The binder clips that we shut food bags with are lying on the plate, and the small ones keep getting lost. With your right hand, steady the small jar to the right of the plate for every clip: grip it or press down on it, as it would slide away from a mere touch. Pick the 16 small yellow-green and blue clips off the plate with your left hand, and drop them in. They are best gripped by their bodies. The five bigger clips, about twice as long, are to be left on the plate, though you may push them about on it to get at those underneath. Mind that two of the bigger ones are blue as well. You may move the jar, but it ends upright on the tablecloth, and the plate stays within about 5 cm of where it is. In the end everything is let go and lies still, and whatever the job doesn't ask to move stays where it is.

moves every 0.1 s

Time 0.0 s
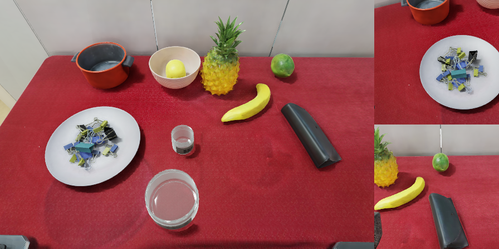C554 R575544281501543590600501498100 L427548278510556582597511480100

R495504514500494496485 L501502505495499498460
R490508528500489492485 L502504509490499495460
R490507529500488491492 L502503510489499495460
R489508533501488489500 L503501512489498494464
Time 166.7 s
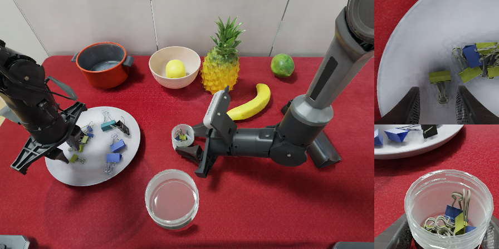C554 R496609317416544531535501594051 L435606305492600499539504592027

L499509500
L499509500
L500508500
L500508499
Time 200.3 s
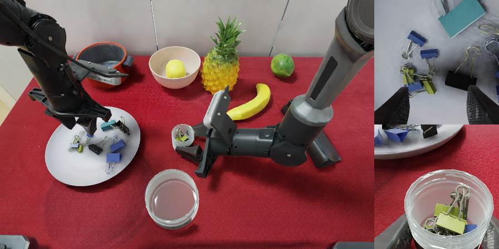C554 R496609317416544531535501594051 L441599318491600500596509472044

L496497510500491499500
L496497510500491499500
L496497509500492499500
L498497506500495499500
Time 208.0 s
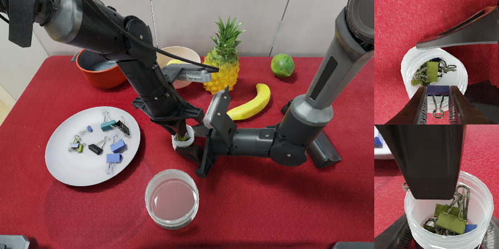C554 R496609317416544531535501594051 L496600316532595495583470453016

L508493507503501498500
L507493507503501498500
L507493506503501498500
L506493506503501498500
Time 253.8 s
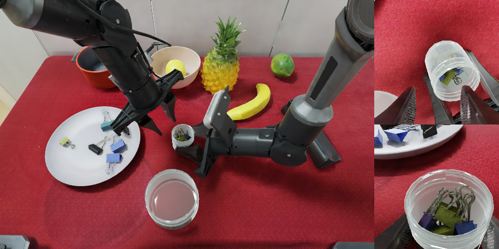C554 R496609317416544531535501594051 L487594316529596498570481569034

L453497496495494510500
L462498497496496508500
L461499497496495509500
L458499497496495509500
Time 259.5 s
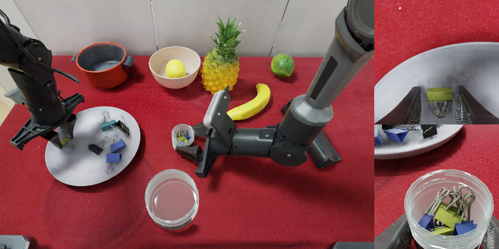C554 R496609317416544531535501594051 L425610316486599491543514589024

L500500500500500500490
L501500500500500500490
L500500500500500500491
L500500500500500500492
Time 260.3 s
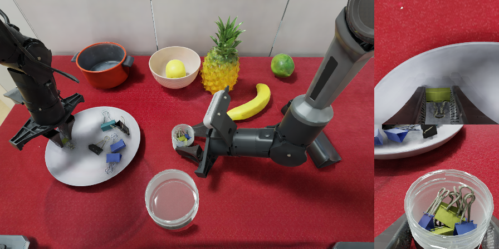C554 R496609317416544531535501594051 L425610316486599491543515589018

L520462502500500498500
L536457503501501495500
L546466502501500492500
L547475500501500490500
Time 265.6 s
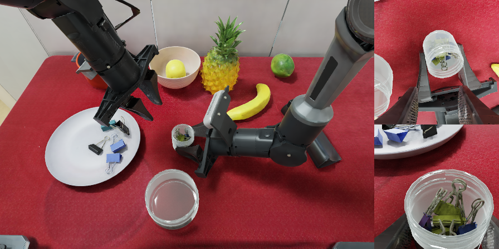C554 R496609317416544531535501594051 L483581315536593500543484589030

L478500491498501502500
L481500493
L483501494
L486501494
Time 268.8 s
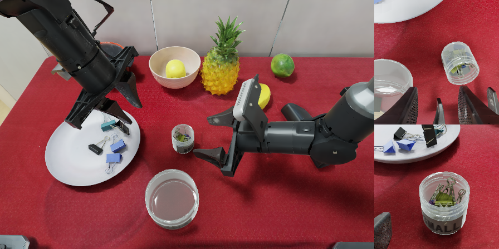C554 R508596313416543532536501593084 L474580313535594498544486589030

R516472491
R508487494
R503497496
R502499497
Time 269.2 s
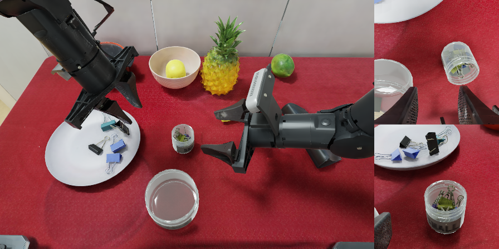C554 R511591312415543531535502594084 L474580313535594498544486589030

R501499498
R501499498
R501499498
hold
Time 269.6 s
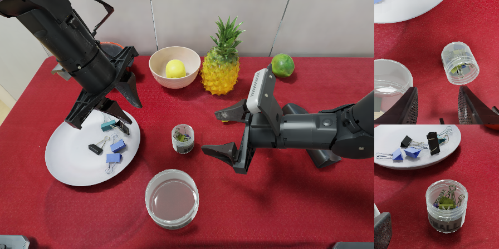C554 R511591311415543531535501594084 L474580313535594498544486589030

hold
hold
hold
hold
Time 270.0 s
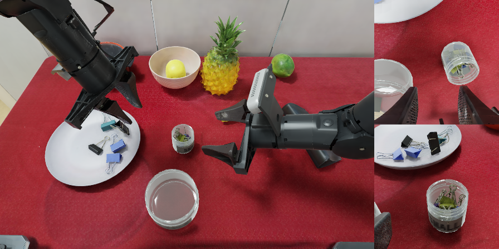C554 R511591311415543531535501594084 L474580313535594498544486589030

hold
hold
hold
hold
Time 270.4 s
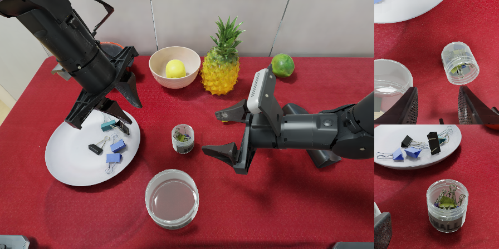C554 R511591311415543531535501594084 L474580313535594498544486589030

hold
hold
hold
hold
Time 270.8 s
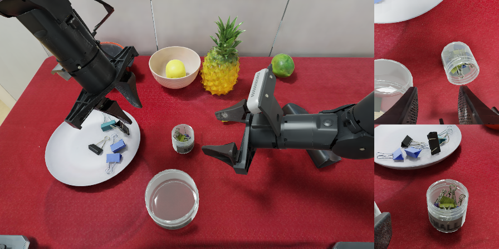C554 R511591311415543531535501594084 L474580313535594498544486589030

done
